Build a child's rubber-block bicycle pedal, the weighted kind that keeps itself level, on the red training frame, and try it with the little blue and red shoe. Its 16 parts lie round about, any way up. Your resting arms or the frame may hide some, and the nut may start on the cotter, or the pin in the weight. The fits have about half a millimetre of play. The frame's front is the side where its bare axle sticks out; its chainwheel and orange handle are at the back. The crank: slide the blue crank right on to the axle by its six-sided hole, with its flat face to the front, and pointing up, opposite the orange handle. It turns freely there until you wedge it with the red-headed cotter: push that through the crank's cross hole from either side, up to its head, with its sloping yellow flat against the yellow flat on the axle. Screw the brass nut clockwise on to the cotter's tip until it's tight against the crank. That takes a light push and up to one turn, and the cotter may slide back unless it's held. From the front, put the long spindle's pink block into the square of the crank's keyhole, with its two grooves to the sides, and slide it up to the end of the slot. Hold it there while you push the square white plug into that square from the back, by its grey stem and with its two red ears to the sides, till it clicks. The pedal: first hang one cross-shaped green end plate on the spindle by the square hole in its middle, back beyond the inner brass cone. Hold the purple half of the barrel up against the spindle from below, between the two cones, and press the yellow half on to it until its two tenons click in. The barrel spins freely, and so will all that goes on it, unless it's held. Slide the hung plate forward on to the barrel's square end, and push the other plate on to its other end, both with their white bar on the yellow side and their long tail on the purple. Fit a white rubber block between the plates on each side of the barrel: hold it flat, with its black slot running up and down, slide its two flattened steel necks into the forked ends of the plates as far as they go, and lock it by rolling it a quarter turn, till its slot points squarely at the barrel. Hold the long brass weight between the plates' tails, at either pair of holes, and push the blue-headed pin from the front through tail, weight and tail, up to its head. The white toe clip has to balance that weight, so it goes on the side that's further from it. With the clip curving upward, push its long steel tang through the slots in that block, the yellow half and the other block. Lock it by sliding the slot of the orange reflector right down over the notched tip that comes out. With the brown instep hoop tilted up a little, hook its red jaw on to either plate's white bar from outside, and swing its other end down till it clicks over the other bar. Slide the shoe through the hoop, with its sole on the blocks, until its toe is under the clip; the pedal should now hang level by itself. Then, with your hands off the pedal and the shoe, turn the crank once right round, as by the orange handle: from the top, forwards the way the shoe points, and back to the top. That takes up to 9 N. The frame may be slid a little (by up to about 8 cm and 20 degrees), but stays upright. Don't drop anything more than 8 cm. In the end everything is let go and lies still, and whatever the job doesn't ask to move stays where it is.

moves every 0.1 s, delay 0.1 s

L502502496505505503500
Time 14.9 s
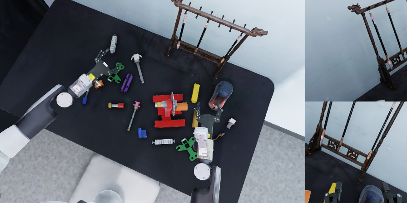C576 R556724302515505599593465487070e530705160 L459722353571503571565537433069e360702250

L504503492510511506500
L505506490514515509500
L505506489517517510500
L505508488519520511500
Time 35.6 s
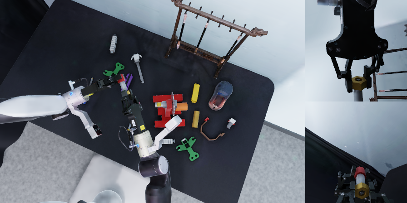C576 R478683304468480593549580534023e506716165 L473680315591471531520594527023e348658277

R499498499511507471490
R499498499511507471490
R499498499511506471490
R499498499511506471490
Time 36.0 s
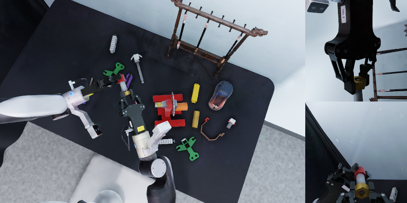C576 R477683303469480593580547537023e513713165 L473680315591471531520594527023e348658277

R499498499512506471490
R499498499512506471490
R498498499511507471490
R498498499511507471490
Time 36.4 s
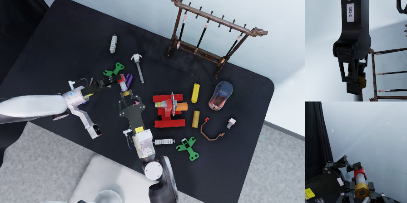C576 R477682303469478592595503532023e520711166 L473680315591471531520594527023e348658277

R498498499511506471490
R498499499512506471490
R498499499512506472490
R498499500511506472490
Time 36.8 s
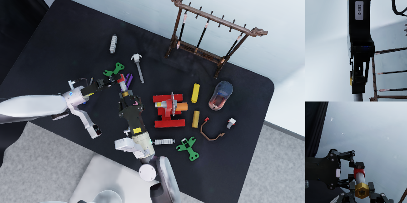C576 R477683303469477592589459520023e526708167 L473680315591471531520594527023e348658277

R498499500511506471490
R498499499511506471490
R498499499511506471490
R498499499512506471490
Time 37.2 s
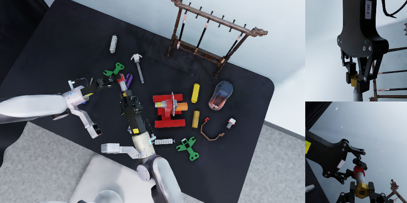C576 R477683302468476592565424503023e530704169 L473680316591471531520594527023e348658277

R498499500512506471490
R498499500511506471490
R498500500511506471490
R498499499511506471490
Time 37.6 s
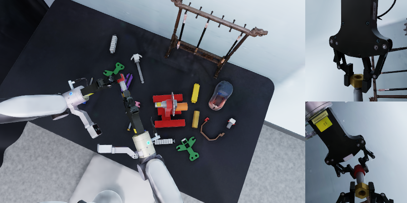C576 R476683302467476591526405484023e535701171 L473680316591472532520594527023e348658277

R498500499511506472490
R498500499511506471490
R498500500511506471490
R499500500511506471490
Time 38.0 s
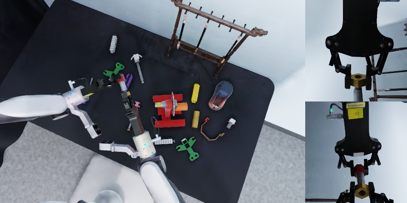C576 R476684302466476591483407469023e539697173 L473680316591472531520594527023e348658277

R499500500511506471490
R499500500511506471490
R499500500511505471490
R500500500511506471490
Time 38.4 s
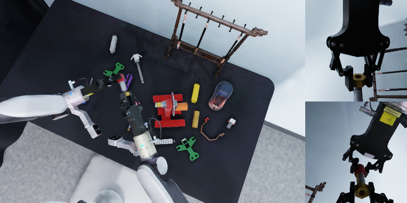C576 R476684302464477591443428459023e542693175 L473680316591472531520594527023e348658277

R500500500511506471490
R500500498506503484490
R501500496502500496490
R501500497
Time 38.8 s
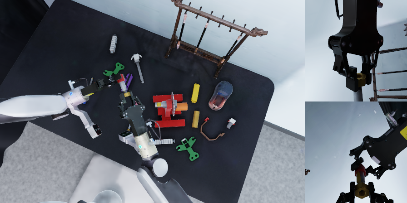C576 R477684302463478590423453457023e545689176 L473680315591472531520594527023e348658277

hold
hold
hold
R501501495
R503502490
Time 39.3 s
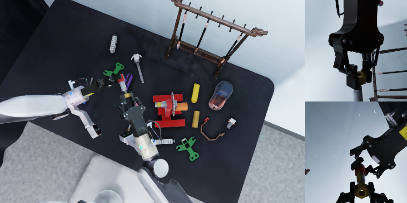C576 R477684301463477590423453457023e546689175 L473680315591471531520594527023e348658277

R507507485497500498490
R509511482494500496490
R513519479488499494490
R515524476484499492490
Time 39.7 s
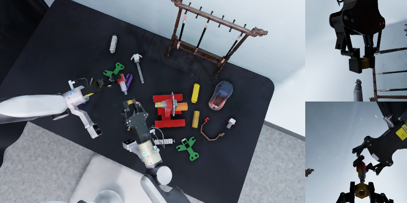C576 R480688295462485591422453459023e549685169 L473680315591471531520594527023e348658277

R519528474480499489490
R520532473476498487490
R522534472474498486490
R522532473475498485490
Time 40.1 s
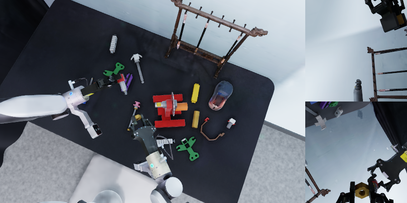C576 R486703284460521589416454473023e555674160 L473680315591471531520594527023e348658277

R522532474475497485490
R522531475474497486490
R523531476474498486490
R522531476475498485490
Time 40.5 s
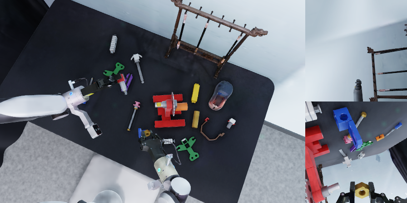C576 R494719271465562570408463486023e558666158 L473680315591471531520594527023e348658277

R521532477475497485490
R520533476474497486490
R520533477475497486490
R520534477475497486490
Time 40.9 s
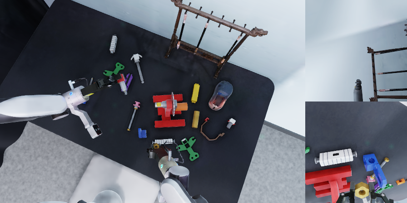C576 R503734259479590538402479494023e558667167 L473680315591471531520594527023e348658277

R517533480478497488490
R514533484481497490490
R511531488485498492490e495495531
R508529492489499494490e495492527
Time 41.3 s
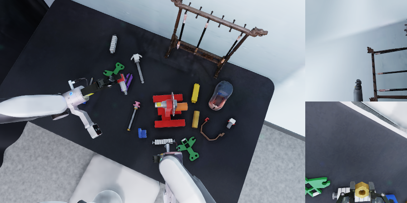C576 R510749249492599507400493495023e556669179 L473680315591471531520594527023e348658277

R506521498494499496490
R503517500
R501512501
R500509499e500496505
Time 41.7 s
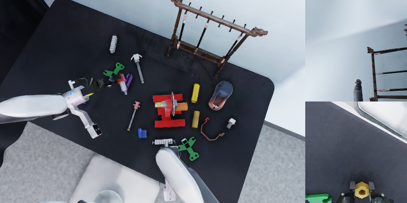C576 R512757248497600500400497494023e554668186 L473680315591471531520594527023e348658277

R500504500e501493505
R503500502
R502499503
R501499502
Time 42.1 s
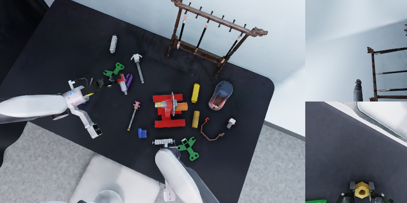C576 R511759247497600499400497494023e554667187 L473680315591471531520594527023e348658277

R501499502
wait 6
R500500500500500500514
R500500500500500500513
R500500500500500500511
hold
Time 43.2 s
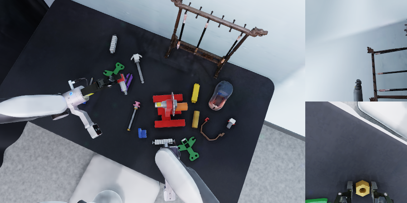C576 R512759248497600499400497494033e554667187 L473680315591471531520594527023e348658277

hold
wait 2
R500494500
R500488500
R500484500500503502500
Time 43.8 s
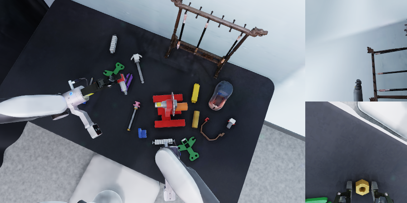C576 R512757248497600499400497494034e554666187 L473680315591471531520594527023e348658277

R499483500499505503500
R499484501498511506500e505483499
R497485502498515508500e505483497
R499489502497521510500
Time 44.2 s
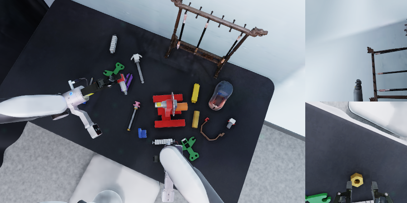C576 R510751247489599497401489506034e556662186 L473680315591471531520594527023e348658277

R496493502496525513500
R495495502496527514500
R494496501496528514500
R493497501496529515500
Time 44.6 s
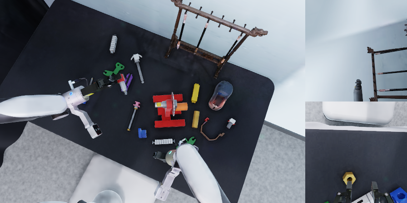C576 R507748249470595500413473541034e558660181 L473680315591471531520594527023e348658277

R493497502496529515500
R493497501496529514500
R491496501496529514500
R489496501496529514500
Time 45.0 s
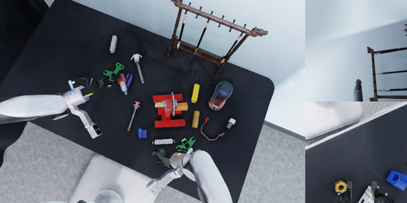C576 R503746251452587512445460573034e559660173 L473680315591471531520594527023e348658277

R490497502496529514500
R489497502497529514500
R489497502497529514500
R488496501497529514500
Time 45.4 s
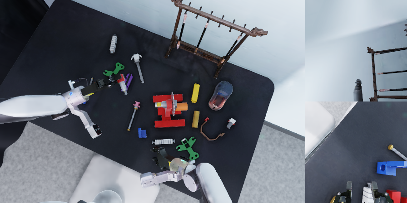C576 R499744253445577532489456589034e559661164 L473680315591471531520594527023e348658277

R489496502497529514500
R488497503497528514500
R488498505497528514500
R487497506498529514500
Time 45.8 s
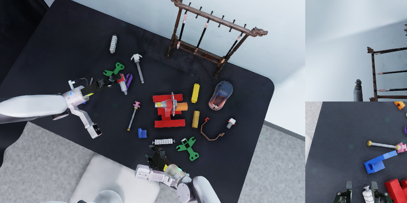C576 R495741257448567553536461585034e559662156 L473680315591471531520594527023e348658277

R487497505498528514500e495513489
R487498506499528515500e494517492
R486499507499528516500
R484499507499527516500
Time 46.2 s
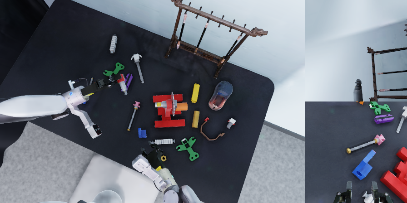C576 R492739262463558573575473560034e557668154 L473680315591471531520594527023e348658277

R485497510499528515500
R485498511499525515500
R485498511500522514500
R489499511501519512500
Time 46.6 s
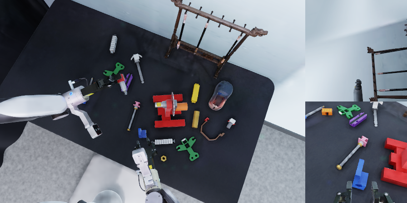C576 R489738267483552584596490525034e553678157 L473680315591471531520594527023e348658277

R489499509501516510500
R494501505500509506500
R494501501499502503500
hold
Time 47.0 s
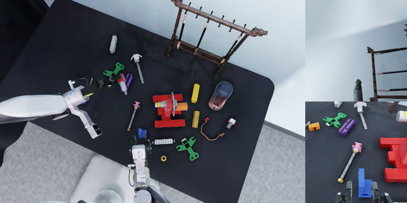C576 R486737270493550586600501507034e548687160 L473680315591471531520594527023e348658277

hold
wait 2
R500504504500502499500
R499508509500503498500
R498506508
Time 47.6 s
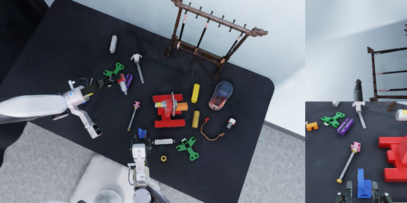C576 R487738272495550586600500505034e547688161 L473680315591471531520594527023e348658277

R498505506
R500505507
R499504508
R499503508
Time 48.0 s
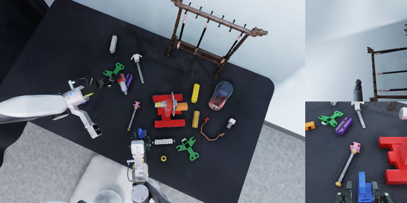C576 R486741274497551586600500504034e546690164 L473680315591471531520594527023e348658277

R499502506
R500502505
R500502506
R500502505
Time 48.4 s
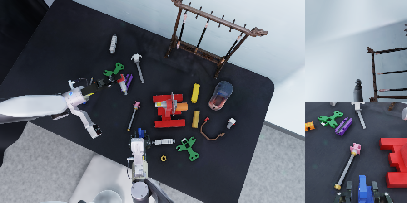C576 R486742276496551586600500504034e545691165 L473680315591471531520594527023e348658277

R500500503
hold
hold
hold
R500500501500500500465
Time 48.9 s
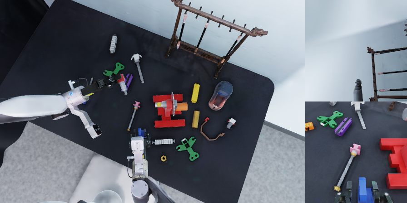C576 R486742277496551586600500504034e544692166 L473680315591471531520594527023e348658277

R500500501500500500465
R500500500500500500477
R500500500500500500491
R500500500500500500491
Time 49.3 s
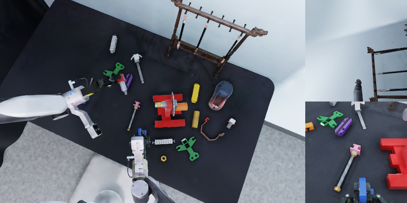C576 R486742277496551586600500504010e545691166 L473680315591471531520594527023e348658277

R500500500500500500491
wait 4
R500493500
R500486500
R501474507
R503467512
R502474511
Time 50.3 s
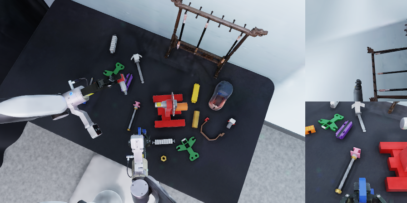C576 R486736278496552586600500504010e545690167 L473680315591471531520594527023e349658277

R502476514503500500491 L504507502499500502490
R503475519 L508515505497500503490
R504469524503500500491 L510518506496500503490
R504469526503500500491 L512523507495500504490
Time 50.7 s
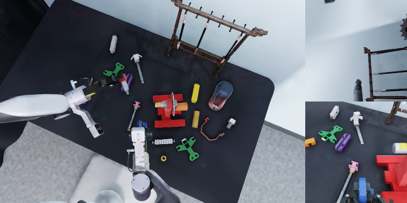C576 R487727285496550587600500505010e546689171 L475683317591474532518595525023e350659278

R505472526 L514527509494501505490
R506470527503500500491 L515529509493501505490
R504480518 L510518506496500503490
R505484515 L511520506496500504490
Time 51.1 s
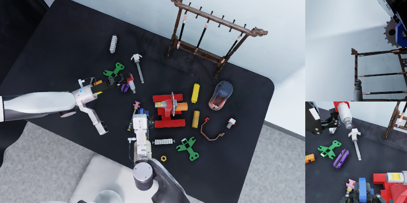C576 R489716294496548588600500505010e546687178 L480693320593482533513598517023e355662280

R506483516 L514528509494501506490
R508478520502500500491 L516531509493501506490
R507485514e498500506 L515529509494500505490
R507493507e499501501 L514526508494501504490
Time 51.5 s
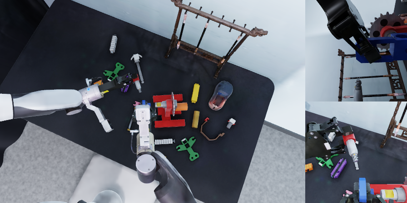C576 R492709300496547588600500505010e546686181 L485703324594491534506599509023e361664282

R505497503 L512522507495501504490
R505499502 L510518506497500504490
R504498502 L506511503498500502490
R503499501 L505510502498500502490e504507499
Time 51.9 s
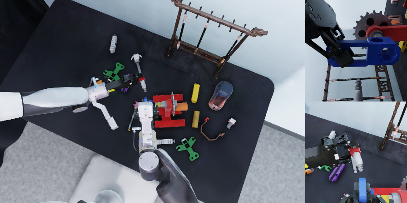C576 R493708302496546589600500505010e546686181 L489711326594498534501600503023e366667283

L505510503498500502490
L505509503498500501490
L504507503498500501490
L504507502
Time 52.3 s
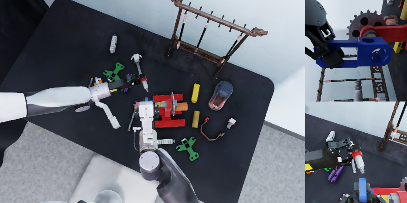C576 R494708302496546589600500505010e546686181 L491714327594501533499600501023e368669283

L504506502498500501490
L504507502
L503505502499500501490
L502502501
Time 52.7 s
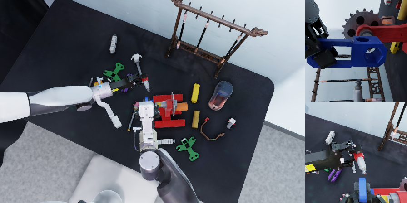C576 R494708302496546589600500505010e546686181 L492717328594503533498600499023e370669283

hold
hold
hold
R502501500
R505502500501500499491
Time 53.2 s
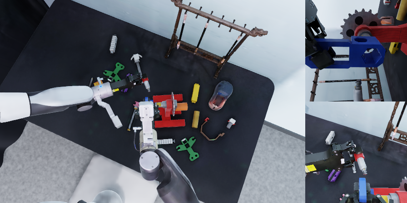C576 R494708302496546589600500505010e547686181 L492717328594503533497600498023e370670283

R506502501
R505503500
R504502499
R504501499
